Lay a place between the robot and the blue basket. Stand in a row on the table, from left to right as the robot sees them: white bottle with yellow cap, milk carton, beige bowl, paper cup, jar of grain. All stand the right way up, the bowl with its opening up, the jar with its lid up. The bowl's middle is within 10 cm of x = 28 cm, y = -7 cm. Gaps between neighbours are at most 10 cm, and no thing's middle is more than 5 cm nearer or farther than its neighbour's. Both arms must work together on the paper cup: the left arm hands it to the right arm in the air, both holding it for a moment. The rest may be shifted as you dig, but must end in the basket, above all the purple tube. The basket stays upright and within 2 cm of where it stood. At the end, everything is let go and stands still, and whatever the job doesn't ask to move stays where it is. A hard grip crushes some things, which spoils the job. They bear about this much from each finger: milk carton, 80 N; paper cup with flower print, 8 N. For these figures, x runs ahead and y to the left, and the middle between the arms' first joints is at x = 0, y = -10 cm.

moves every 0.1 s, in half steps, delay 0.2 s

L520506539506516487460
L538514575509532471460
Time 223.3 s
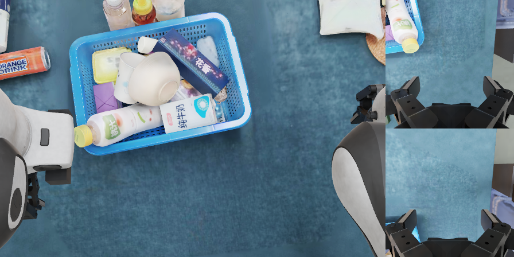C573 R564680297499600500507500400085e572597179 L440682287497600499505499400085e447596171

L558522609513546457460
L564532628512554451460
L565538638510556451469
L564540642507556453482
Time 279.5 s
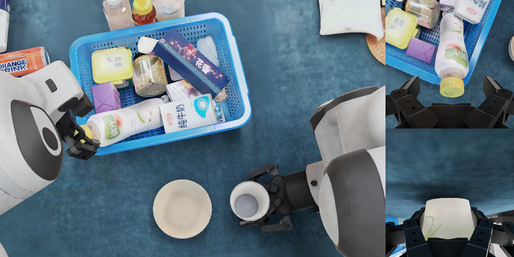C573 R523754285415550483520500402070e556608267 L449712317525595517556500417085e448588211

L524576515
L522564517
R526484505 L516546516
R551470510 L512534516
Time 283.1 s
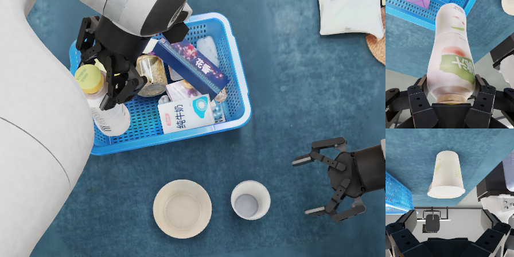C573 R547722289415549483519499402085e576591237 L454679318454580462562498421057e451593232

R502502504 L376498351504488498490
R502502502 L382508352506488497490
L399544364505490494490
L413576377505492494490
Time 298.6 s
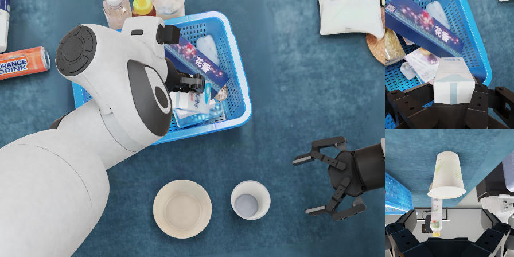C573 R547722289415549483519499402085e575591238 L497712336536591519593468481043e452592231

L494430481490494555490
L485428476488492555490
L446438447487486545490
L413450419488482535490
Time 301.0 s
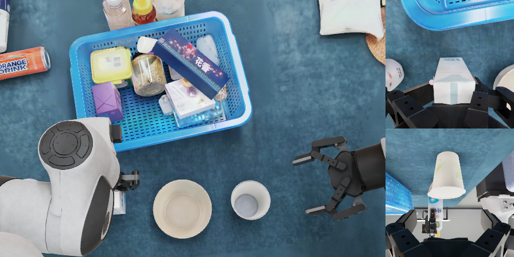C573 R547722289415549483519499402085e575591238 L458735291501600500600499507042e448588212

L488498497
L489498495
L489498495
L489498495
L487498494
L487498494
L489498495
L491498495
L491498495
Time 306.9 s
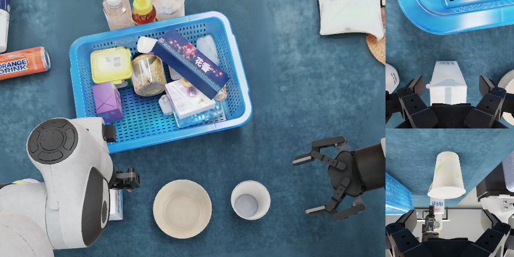C573 R547722289415549483519499402085e575591238 L458735293507600498599493507074e447589217

L557390583511496505506
L565414600519492506506
L557452603531486508505
L545480600537482508500
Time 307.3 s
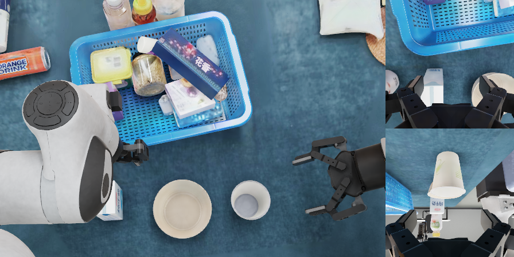C573 R547722289415549483519499402085e575591238 L466718306509599505599491509080e448588209

L533506596543478509500
L526520590543478507500
L520528587544478505500
L514526570536482504500
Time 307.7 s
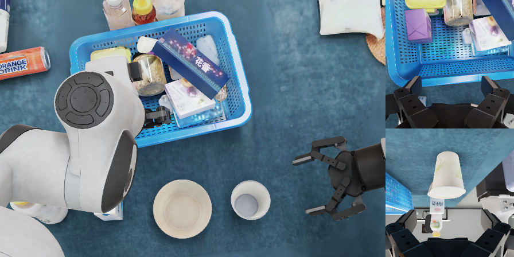C573 R547722289415549483519499402085e575591238 L473714321504596527598491517080e449588214

L509524557530486501500
L508520553522490499500
L506524555520490498500
L507538565522490499500
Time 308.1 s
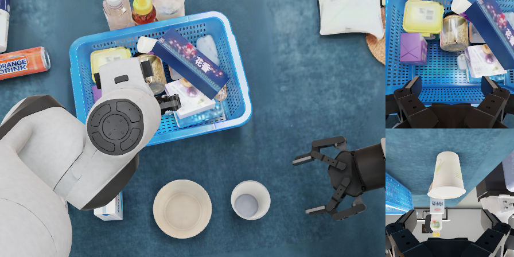C573 R547722289415549483519499402085e575591238 L476718329500591542597490522080e449590224

L505552565516492500500
L500562566512496499500e475542608
L495560560506496501500
L492552551
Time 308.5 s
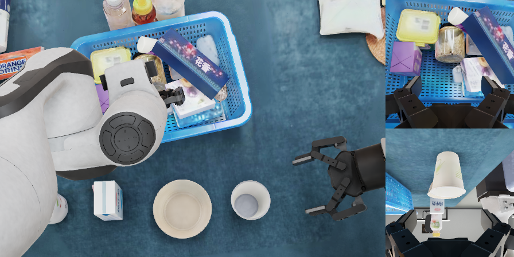C573 R547722289415549483519499402085e575591238 L477723335500587550596486525080e446593235

L492530535
L489510525506500505500
L488494517507500505500
L488486513507500507500
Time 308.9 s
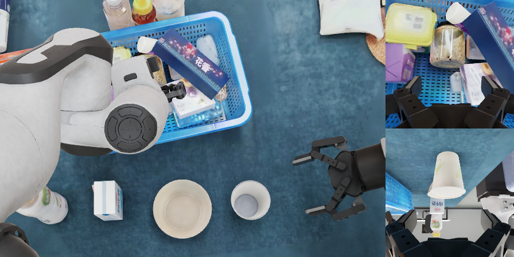C573 R547722289415549483519499402085e575591238 L478731340501588548596485525080e444598245

L489484511507498507500
L487486509505498507500
L487486509505498507500
L485486508505498507500
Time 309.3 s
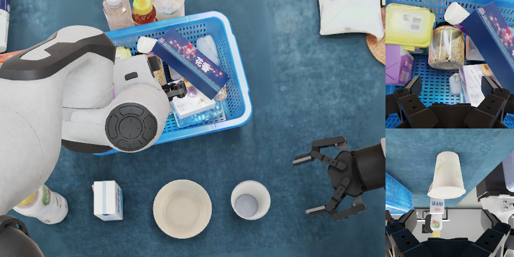C573 R547722289415549483519499402085e575591238 L478731341501587549596485525080e443599246

L485486508505498507500
L485486508505498507500
L485486508505498507500
L485486508505498507500
L487486507506500505500
L492488503506500503500
L494488499
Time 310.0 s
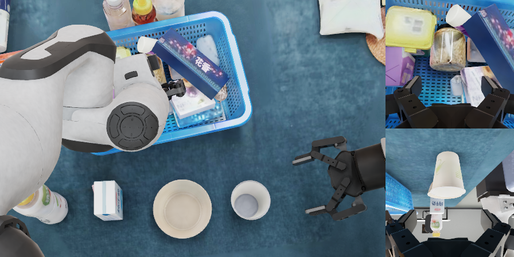C573 R547722289415549483519499402085e575591238 L477731342499587549596486525080e443599246

L494490497
L494490497
L494490497
L494490497
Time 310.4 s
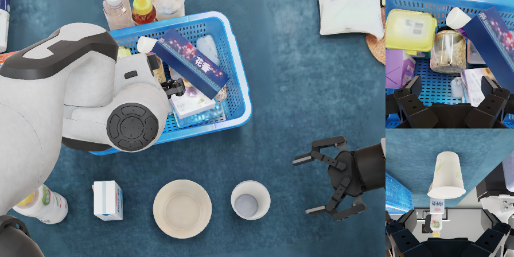C573 R547722289415549483519499402085e575591238 L477731342499587550596486525080e443598246

L494490497
L494490497
L494490497
L496492498
L496496498
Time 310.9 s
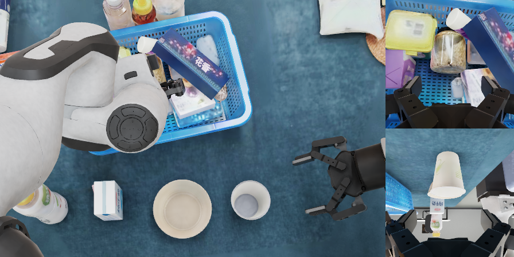C573 R547722289415549483519499402085e575591238 L477730342499586551596486525080e444598246

L496500496
L497504494
L497504492
L499504492
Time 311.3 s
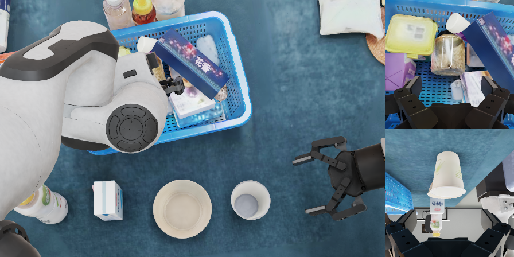C573 R547722289415549483519499402085e575591238 L477729342499586552596486525080e444598245

L495524507496500502500
L494544521492498501500
L492562533490500499500
L497578544488500497500
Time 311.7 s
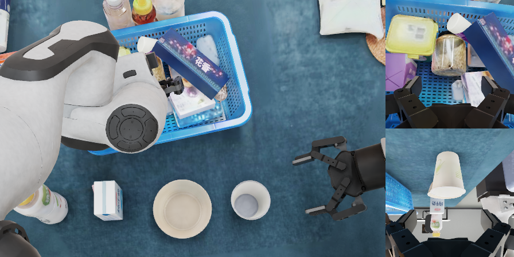C573 R547722289415549483519499402085e575591238 L476729343497585552596487526080e443599246

L501584544488502497500
L505582543488502497500
L510576537490504497500
L510566531494504497500
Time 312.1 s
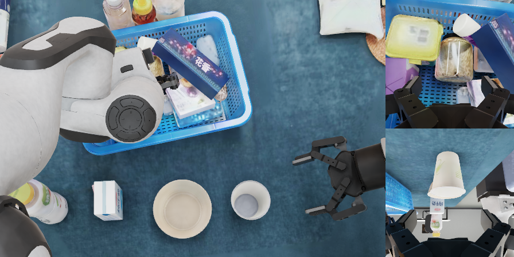C573 R547722289415549483519499402085e575591238 L474736347497587550595488528080e442602252

L511550525494504497500
L510544521
L510540519
L510538519e482534536
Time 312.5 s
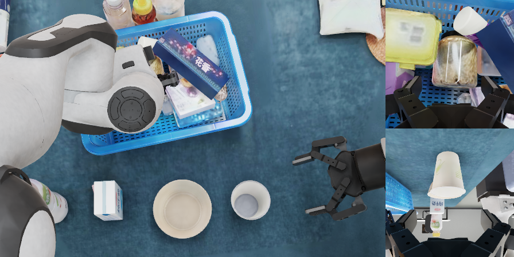C573 R547722289415549483519499402085e575591238 L474742350497588548595488528080e441607258

L510536515e480532532
L510538515
L512538516
L510538515
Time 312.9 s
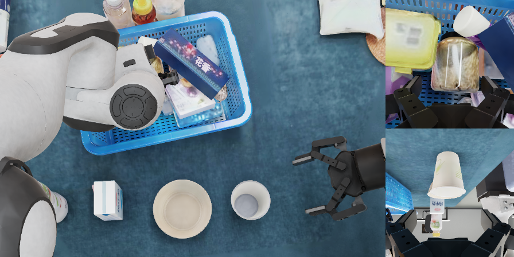C573 R547722289415549483519499402085e575591238 L474744352496588548596489527080e440609260

L511534513
L511530511
L511526509e473526523
L511522507e474522519
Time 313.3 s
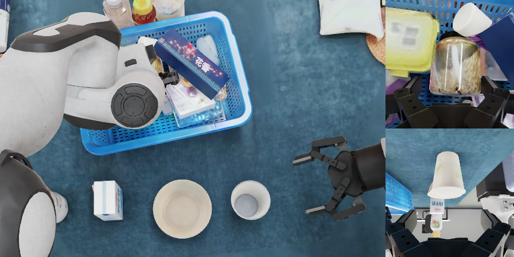C573 R547722289415549483519499402085e575591238 L473746353497588548596489527080e439610262

L511520505
L511520505
L509520505
L511520505
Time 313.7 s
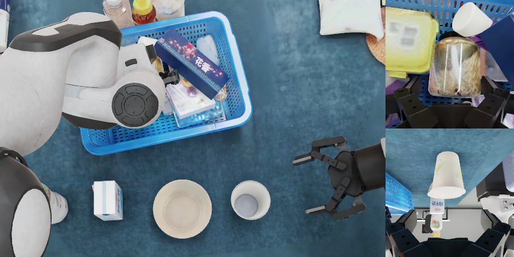C573 R547722289415549483519499402085e575591238 L473746353497588548596489527080e438611262

L511520505
L511520505
L511520505
L511520505
L509520505
L506516505
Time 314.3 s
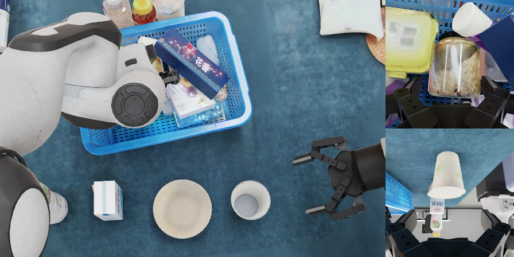C573 R547722289415549483519499402085e575591238 L474747353497588548596488527080e438612263

L502510502
L502504502
hold
hold
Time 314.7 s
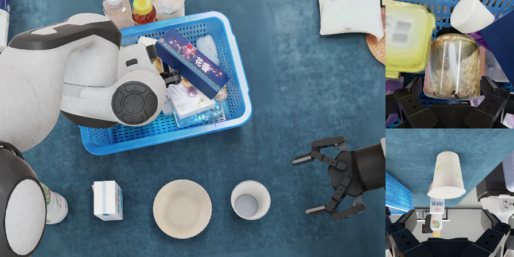C573 R547722289415549483519499402085e575591238 L475749354498589546595487528080e436613265

hold
hold
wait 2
R469488508484504500500 L498498498500502502470
R440476517468506500500 L498498498500502500470
